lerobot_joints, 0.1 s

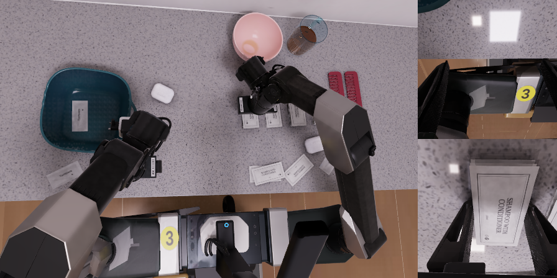R joints 36 139 -109 53 -4 33, 352 -82 13, 0 -1 -100, 6 -100 1, 46. L joints -30 88 -54 49 4 -29, 186 240 123, 1 0 -100, 1 -100 0, 93. Camera 152 197 857, 14 -18 -97, -2 -98 18
{"right_j1.pos": 35.8, "right_j2.pos": 138.5, "right_j3.pos": -109.2, "right_j4.pos": 53.3, "right_j5.pos": -3.7, "right_j6.pos": 32.6, "right_grip.pos": 49, "left_j1.pos": -29.6, "left_j2.pos": 88.0, "left_j3.pos": -53.6, "left_j4.pos": 48.6, "left_j5.pos": 4.1, "left_j6.pos": -29.2, "left_grip.pos": 98}

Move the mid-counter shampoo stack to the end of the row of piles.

{"right_j1.pos": 35.8, "right_j2.pos": 138.5, "right_j3.pos": -109.2, "right_j4.pos": 53.3, "right_j5.pos": -3.7, "right_j6.pos": 32.6, "right_grip.pos": 39, "left_j1.pos": -29.6, "left_j2.pos": 88.0, "left_j3.pos": -53.6, "left_j4.pos": 48.6, "left_j5.pos": 4.1, "left_j6.pos": -29.2, "left_grip.pos": 99}
